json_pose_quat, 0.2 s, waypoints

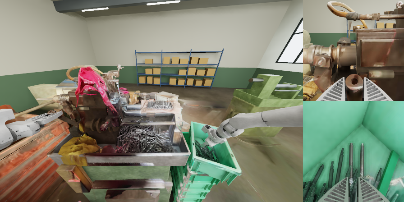R 537 -411 -303, 34 3 -94, 41 -91 11, 14. L 460 577 77, 99 0 -15, 0 -100 -1, 29. Base. Camera 58 24 359, 89 1 -45, 1 -100 0
{"right": {"position": [0.537, -0.411, -0.303], "rotation": [0.022, 0.962, 0.214, 0.170], "gripper": 0.014}, "left": {"position": [0.460, 0.577, 0.077], "rotation": [0.003, -0.759, 0.001, -0.652], "gripper": 0.029}, "base": [0.000, 0.000, 0.000]}

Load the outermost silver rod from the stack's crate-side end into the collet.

{"right": {"position": [0.537, -0.408, -0.222], "rotation": [0.023, 0.961, 0.218, 0.168]}, "left": {"position": [0.459, 0.577, 0.075], "rotation": [0.002, -0.761, 0.001, -0.649], "gripper": 0.000}, "base": [0.000, 0.000, 0.001]}
